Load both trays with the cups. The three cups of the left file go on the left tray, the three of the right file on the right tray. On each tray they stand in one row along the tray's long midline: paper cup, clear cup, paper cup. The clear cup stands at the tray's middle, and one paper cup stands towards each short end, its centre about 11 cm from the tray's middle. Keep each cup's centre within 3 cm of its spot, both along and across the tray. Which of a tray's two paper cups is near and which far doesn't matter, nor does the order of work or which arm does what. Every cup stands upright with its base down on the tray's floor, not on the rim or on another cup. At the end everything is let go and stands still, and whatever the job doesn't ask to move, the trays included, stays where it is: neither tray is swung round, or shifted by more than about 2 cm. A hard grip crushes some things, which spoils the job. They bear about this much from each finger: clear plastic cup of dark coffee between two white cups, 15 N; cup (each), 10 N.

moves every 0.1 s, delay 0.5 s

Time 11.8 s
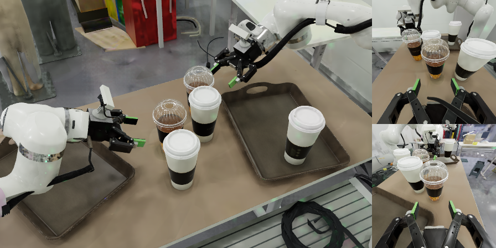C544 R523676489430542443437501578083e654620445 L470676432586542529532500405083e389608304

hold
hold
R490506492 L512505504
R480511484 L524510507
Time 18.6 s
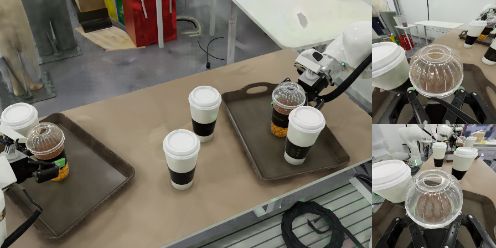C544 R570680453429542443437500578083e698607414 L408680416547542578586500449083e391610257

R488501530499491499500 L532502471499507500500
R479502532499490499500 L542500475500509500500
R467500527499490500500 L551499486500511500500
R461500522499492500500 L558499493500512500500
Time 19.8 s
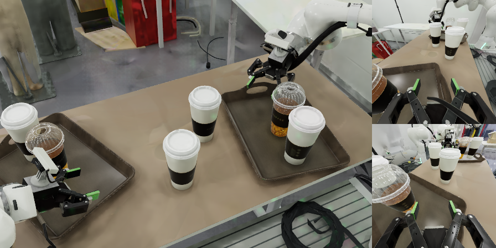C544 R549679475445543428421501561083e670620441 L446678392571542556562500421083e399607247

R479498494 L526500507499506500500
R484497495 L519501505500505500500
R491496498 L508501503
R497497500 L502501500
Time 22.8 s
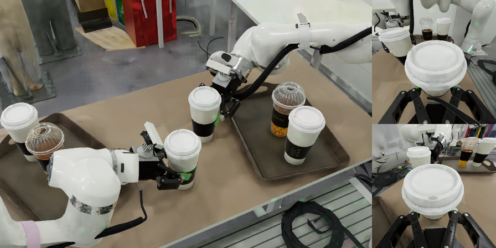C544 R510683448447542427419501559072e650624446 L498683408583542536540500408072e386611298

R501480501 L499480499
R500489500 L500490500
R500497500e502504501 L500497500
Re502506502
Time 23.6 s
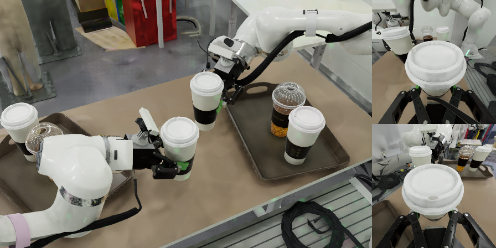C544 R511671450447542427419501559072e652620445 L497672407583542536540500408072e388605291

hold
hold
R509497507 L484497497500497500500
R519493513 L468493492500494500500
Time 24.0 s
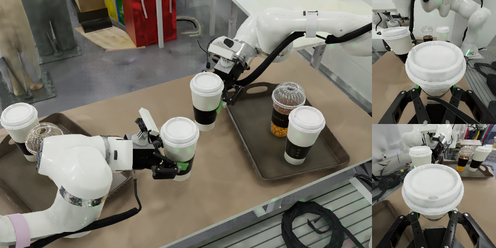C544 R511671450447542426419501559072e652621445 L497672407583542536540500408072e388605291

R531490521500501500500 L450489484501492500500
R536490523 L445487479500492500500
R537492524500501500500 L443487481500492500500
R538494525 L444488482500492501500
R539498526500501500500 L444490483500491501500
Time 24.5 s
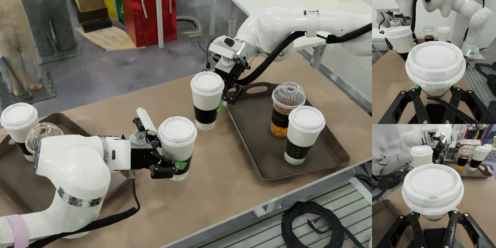C544 R514670453446542427420501559072e655621445 L490671407581542540544499410072e389605284

R540501525 L443491482500490500500
R539507524500501500500e520508497 L447494482500489500500
R538510525500502500500e518511498 L450497483500489500500
R537512519 L461504489499490501500
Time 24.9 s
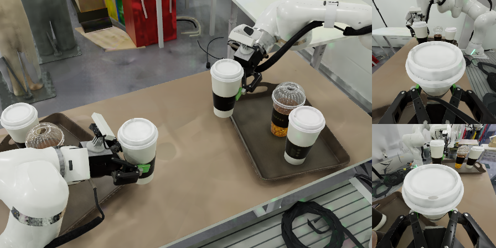C544 R529667463445542428421501561072e663620443 L466665400575542551556500417072e395605259

R538513513500501501500 L468509494499490501500
R532513506500501500500 L480523507500491500500
R527515501500502500500 L485533515500491500500
R516517498 L493536517500494500500
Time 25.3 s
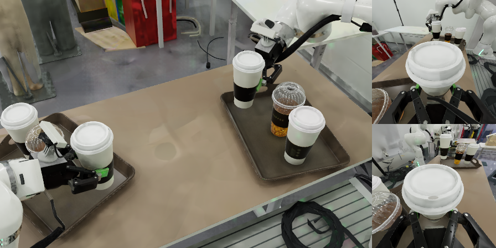C544 R546669475443543430423501564072e672621440 L442663393566541563569500428072e404605241

R509517498 L496532515500496501500
R502515499 L496524506
R500513500 L497518501
R499507500500500500511 L499508500500500500511
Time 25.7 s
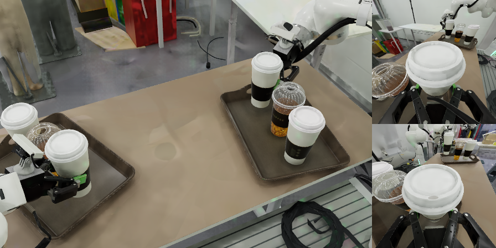C544 R561675478441542431424501566072e679623438 L431671394557542571578499438072e406607238

R499503500500500501511 L499504500500500500511
R500501500500500501509 L500501501500500501508
hold
hold
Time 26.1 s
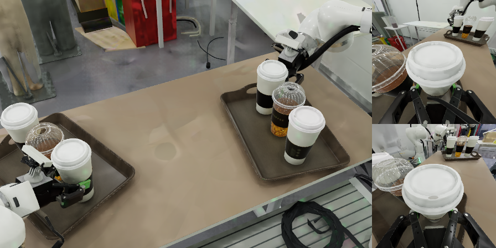C544 R563681478441542432425501566072e682625437 L430681398554542573581500441072e398609245

hold
hold
hold
hold
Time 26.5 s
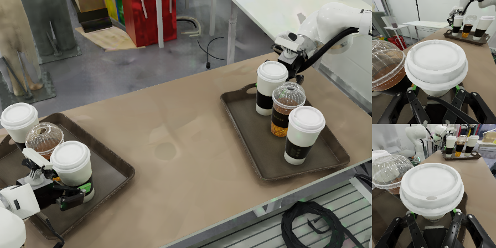C544 R563682478440542432425501566083e682626438 L430682398554542573581500441083e398610245

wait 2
R507499508 L493499491
R514498517 L487498482
R523492526 L480492471
R524488528 L479486467
R521482526 L481480470
R518479523 L484477475
R512480516 L490480484
R508484511 L493483489
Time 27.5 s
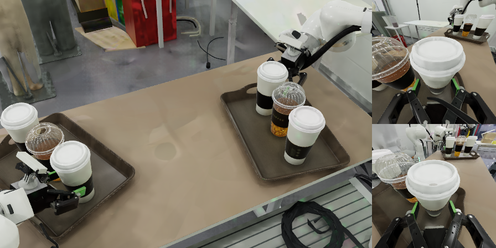C544 R569681484440542432425500566083e681626438 L424682392553542573581500441083e404609239

R503492505 L498491496
R500498502 L499495499
hold
hold
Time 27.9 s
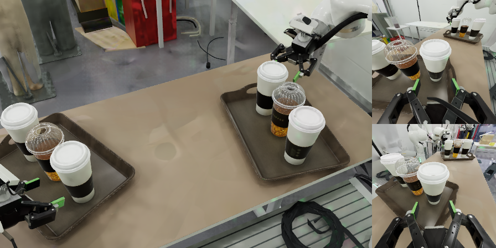C544 R577673493440542432425500566083e679626439 L417673381553543573581500441083e416607229

hold
hold
hold
hold
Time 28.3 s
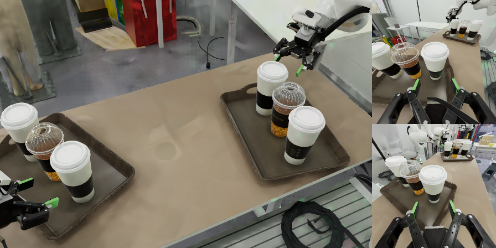C544 R577671495440542431425501566083e678626439 L417671380553543573581500441083e419606227

hold
hold
hold
hold
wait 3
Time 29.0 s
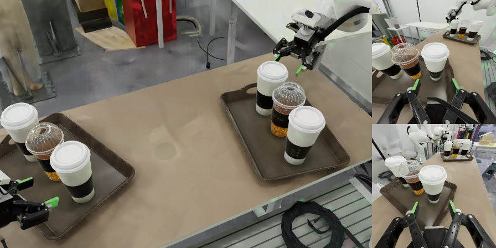C544 R577671495440542432425501566083e678626440 L417671380553542573581500441083e419606227

hold
hold
hold
hold
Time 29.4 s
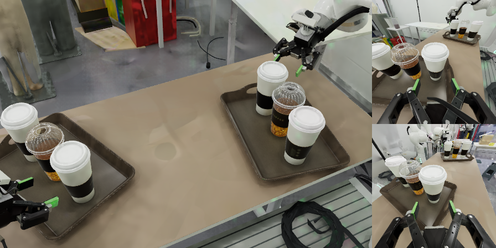C544 R577671495440542432425501566083e678626440 L417671380554542573581500441083e419606227

done
